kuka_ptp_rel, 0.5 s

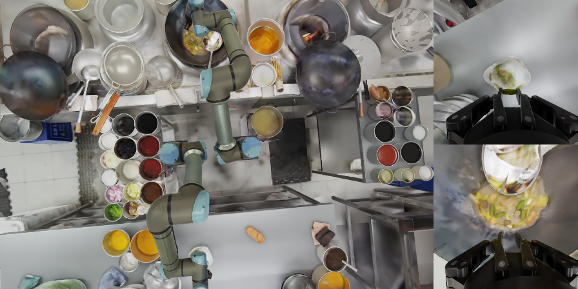R joints 99 -41 62 -126 -79 -53, 812 82 131, 21 23 -95, -89 45 -9, 36. L joints 270 -60 91 -132 -95 22, -696 116 141, -18 7 -98, -36 -93 0, 37. Camera -14 -1 1349, 4 -3 -100, -8 -100 3

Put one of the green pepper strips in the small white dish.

R: PTP_REL {A1 0.74, A2 3.76, A3 -2.20, A4 0.60, A5 -3.01, A6 -0.66}
R: GRIP(36.4)
L: PTP_REL {A1 -1.16, A2 5.58, A3 -4.11, A4 6.72, A5 3.37, A6 -0.10}
L: GRIP(36.3)
